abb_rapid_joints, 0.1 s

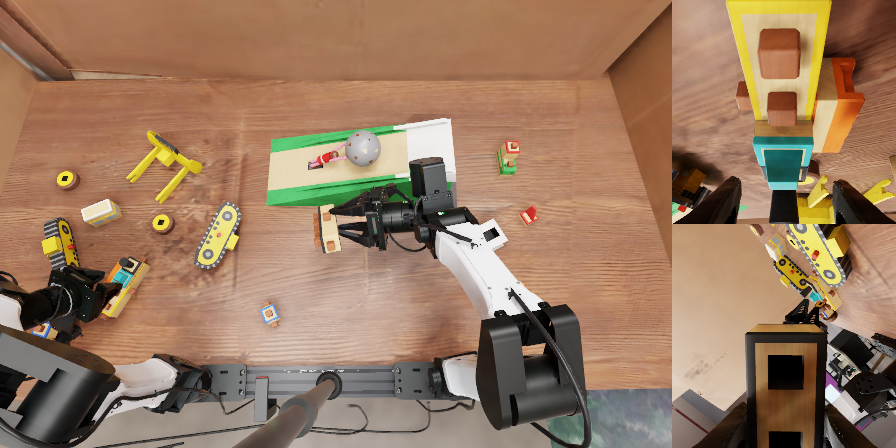R joints 10 89 50 -16 -73 80, 287 -35 189, 2 97 -24, -68 -16 -71, 31. L joints 61 90 54 -53 30 -91, 198 434 77, 46 -24 -86, 47 88 1, 43. Camera 53 -33 850, 33 0 -95, -1 -100 0
T_ROB_R: MoveAbsJ [10.1,88.6,49.5,-15.5,-73.1,80.3], vmax, fine, tool0;
T_ROB_R: g_MoveTo 31.3;
T_ROB_L: MoveAbsJ [60.9,90.3,53.6,-52.6,30.1,-90.9], vmax, fine, tool0;
T_ROB_L: g_MoveTo 43.1;

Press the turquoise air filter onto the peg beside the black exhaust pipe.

T_ROB_R: g_MoveTo 0.0;
T_ROB_L: MoveAbsJ [61.9,90.7,60.1,-58.0,28.8,-84.1], vmax, fine, tool0;
T_ROB_L: g_MoveTo 43.3;
